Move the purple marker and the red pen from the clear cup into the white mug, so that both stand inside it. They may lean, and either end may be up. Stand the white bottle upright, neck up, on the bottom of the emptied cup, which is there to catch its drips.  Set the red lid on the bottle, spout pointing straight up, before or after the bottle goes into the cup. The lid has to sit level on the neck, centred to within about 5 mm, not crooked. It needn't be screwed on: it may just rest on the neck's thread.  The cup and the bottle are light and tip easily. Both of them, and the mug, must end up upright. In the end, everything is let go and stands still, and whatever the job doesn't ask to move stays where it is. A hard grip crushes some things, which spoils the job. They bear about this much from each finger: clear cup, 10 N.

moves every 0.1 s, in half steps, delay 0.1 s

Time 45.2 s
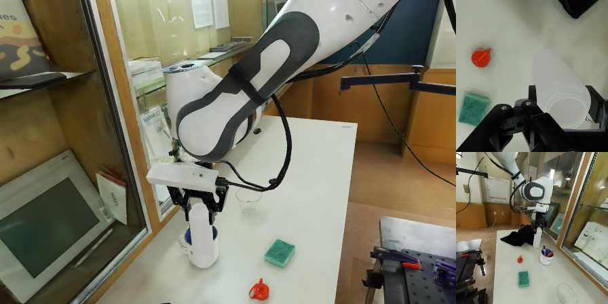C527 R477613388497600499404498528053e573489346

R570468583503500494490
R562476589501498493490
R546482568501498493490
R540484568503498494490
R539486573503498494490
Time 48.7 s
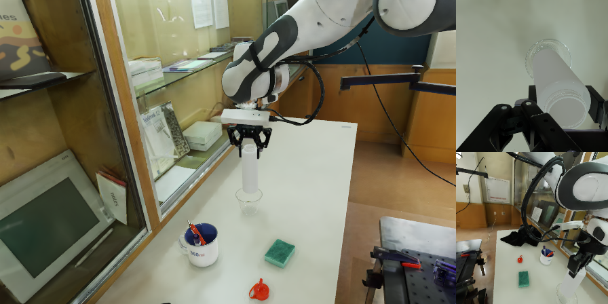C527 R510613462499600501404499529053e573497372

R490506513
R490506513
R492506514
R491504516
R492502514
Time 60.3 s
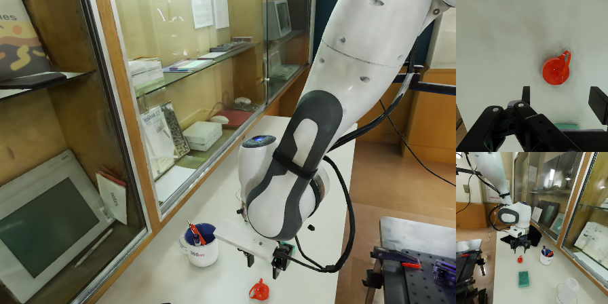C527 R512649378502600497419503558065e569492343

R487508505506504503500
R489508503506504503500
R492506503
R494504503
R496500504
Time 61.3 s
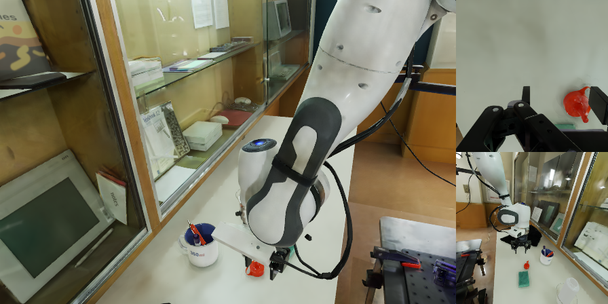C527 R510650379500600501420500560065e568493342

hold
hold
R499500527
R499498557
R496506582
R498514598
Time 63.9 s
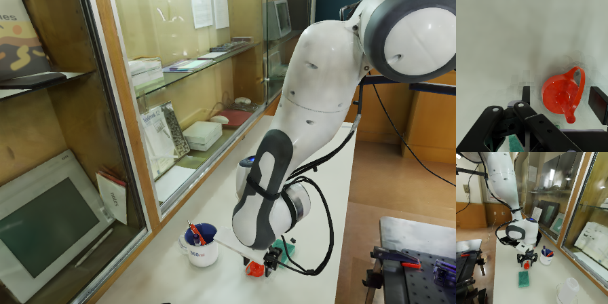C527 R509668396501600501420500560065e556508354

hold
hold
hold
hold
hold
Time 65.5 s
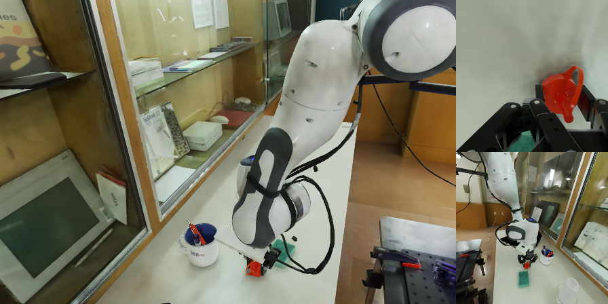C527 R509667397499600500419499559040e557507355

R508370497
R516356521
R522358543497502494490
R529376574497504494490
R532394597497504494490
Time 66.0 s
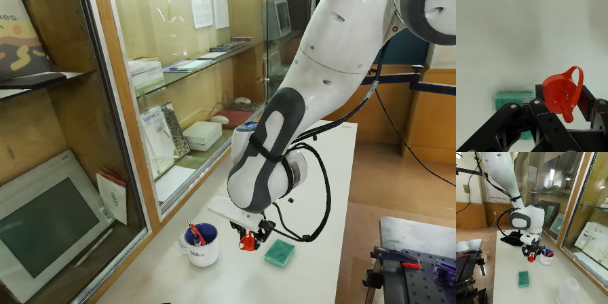C527 R505647403497600501419497558040e565497351

R528418598498502493490
R519436593498500493490
R512448589498498493490
R510468559498498493490
R510470562498498493490
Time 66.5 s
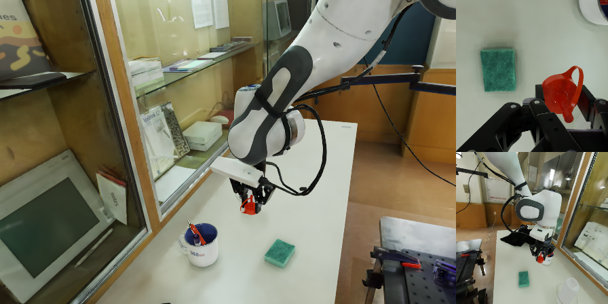C527 R508632421497600501420497560040e572492355

R510470568498496493490
R511466585500496492490
R512476569500498492490
R512478575500498492490
R511482579500498492490
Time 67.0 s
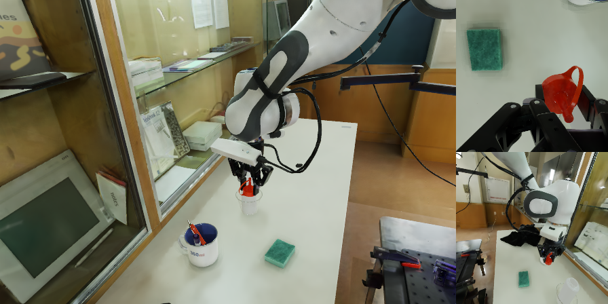C527 R507625432496600500420497561040e573492359

R509480592500496489490
R510488576500498489490
R511490582501498490490
R511492582501498490490
R511492582501498490490
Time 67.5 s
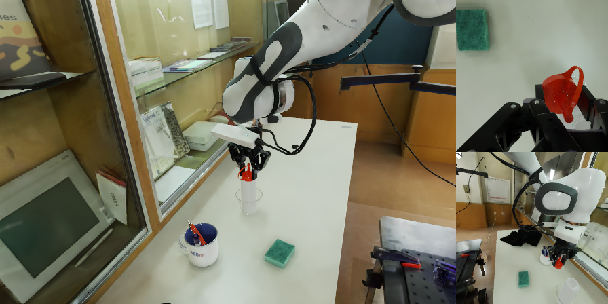C527 R507620445495600500420497560040e573494364

R509494578500498489490
R509500569500498489490
R509506561500498489490
R508512552501498490490
R508514544501498490490
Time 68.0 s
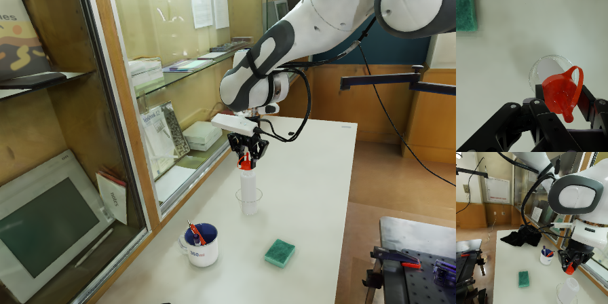C527 R508617456496600500420497560040e571497368

R509514537500498492490
R508512532500498492490
R509510531498498493490
R509510531498500493490
R508510527498500493490
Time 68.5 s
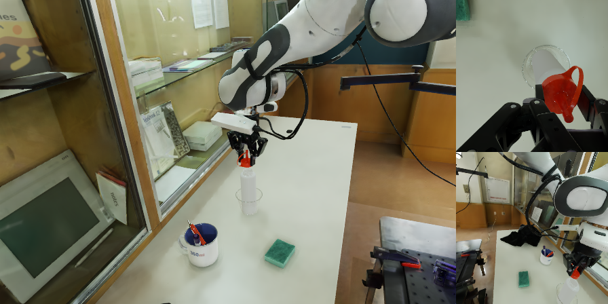C527 R508618461497600501420497560040e570500370

R508512521498500493490
R506512514498500493490
R507512510498500493490
R509510508498500493490
R509510508497500494490
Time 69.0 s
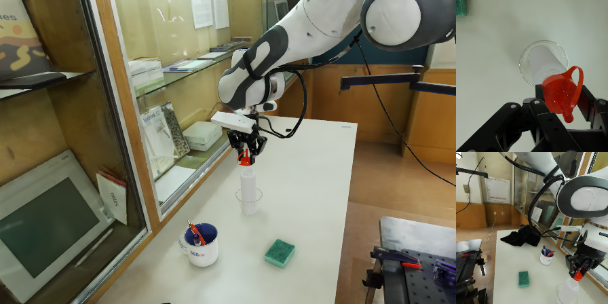C527 R508618463497600501420497560040e569501372

R509508508497500494490
R506506508
R503504506
hold
hold
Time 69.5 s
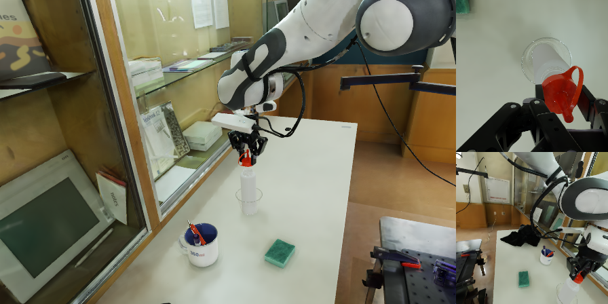C527 R509619464500600499420500560040e568503373

hold
R501498499
R503498497
R503498497
hold
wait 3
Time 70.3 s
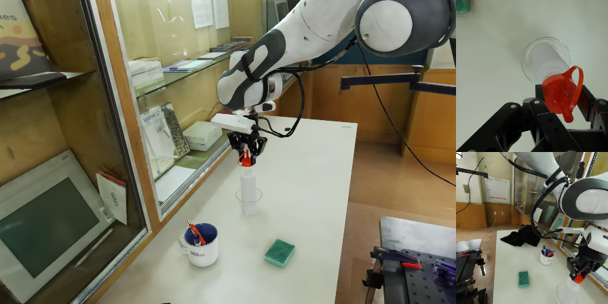C527 R508619464500600500419500559040e568503373

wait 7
R501508499
R501518499
R500524500
R499522501
R494524506
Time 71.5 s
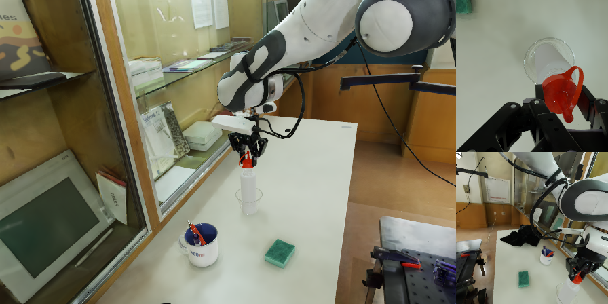C527 R509620463501600499420501560040e568503373

R495528509
R493526510
R492530512
R490532513
R489530514
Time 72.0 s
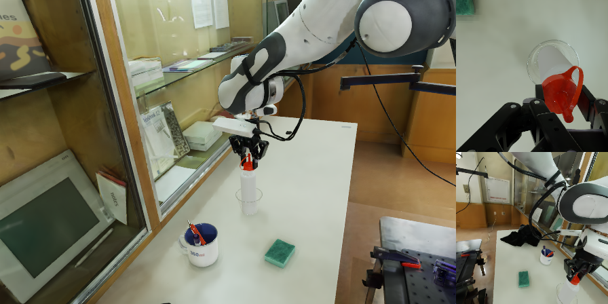C527 R510622462501600498420502560040e568503374

R491526516
R491522516
R489518514
R489516514
R489516514
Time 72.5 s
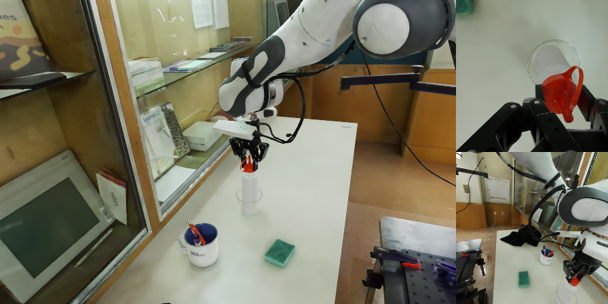C527 R510624462501600498420502560040e567504374

R489516512
R492512509
R492506506
R493500504
R496500502
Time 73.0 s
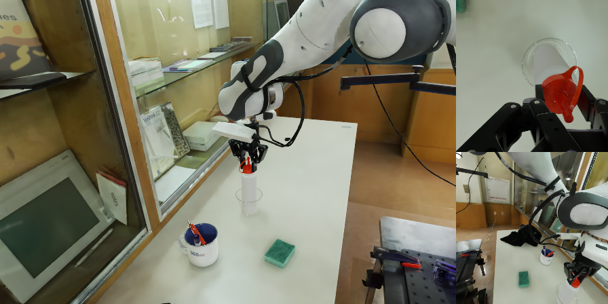C527 R509626464500600500420500560040e567505374

hold
hold
hold
hold
hold
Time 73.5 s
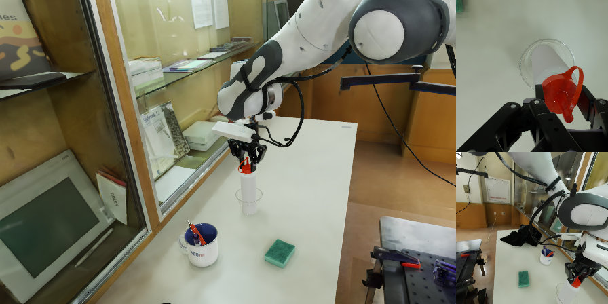C527 R508626464500600500420500560040e566506375

R501500499499500499523
R501500499499500499523
R501500499499500499523
R501498499500500500517
R500496500500500500508
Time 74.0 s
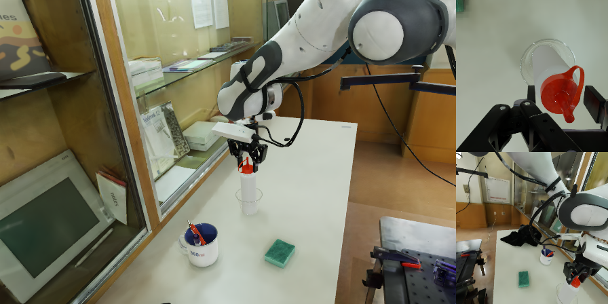C527 R508626464500600500420500560059e566506375

hold
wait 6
R501474499
R501452499
R501414499
R503384494
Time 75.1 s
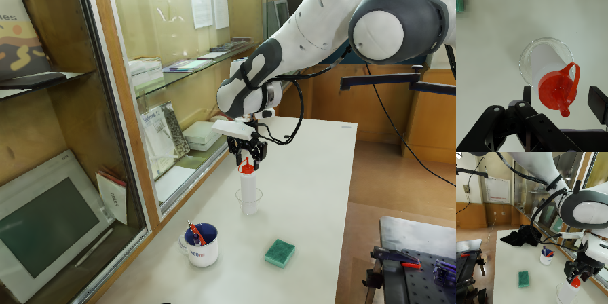C527 R508623465500600499420500560063e567505374

R505376491
R507380490
R508420488
R510458490503502494500
R511488491504502493500
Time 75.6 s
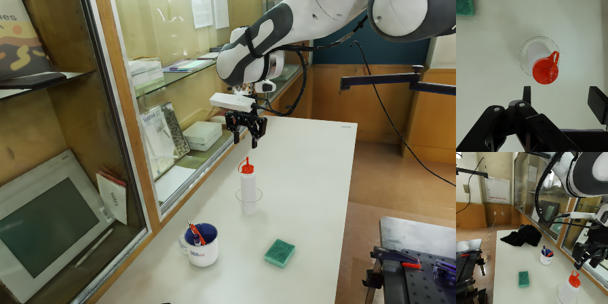C527 R507604465497600498419499559063e572498372

R511502494504504493500
R508504494504504493500
R510504496504504493500
R508504494503502494500
R507504496
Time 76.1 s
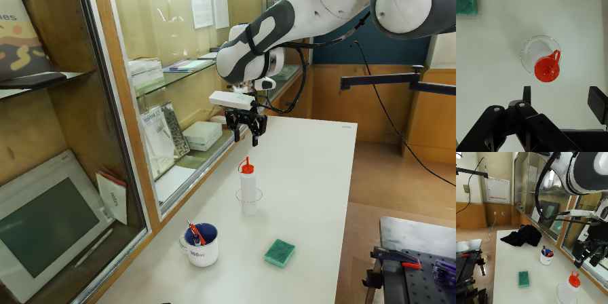C527 R508603464499600499419500559063e573498371

R504502498
hold
hold
hold
hold
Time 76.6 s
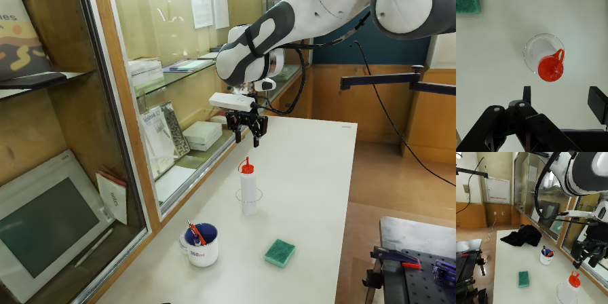C527 R509604464501600499420501559063e572497371

hold
hold
hold
hold
hold
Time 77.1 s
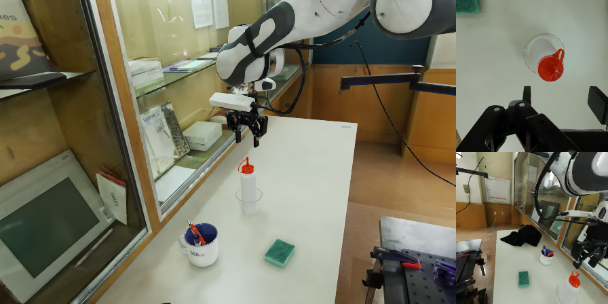C527 R509604464501600499420501559063e572497371

hold
hold
hold
hold
hold
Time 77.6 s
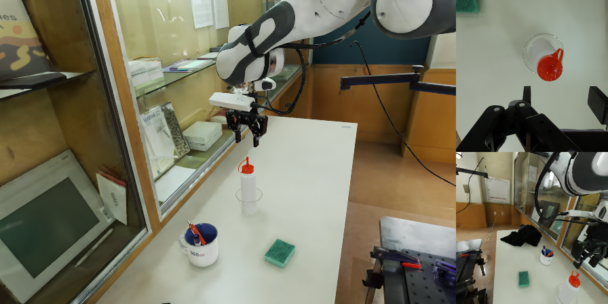C527 R508603464500600500420501559063e572497371

done
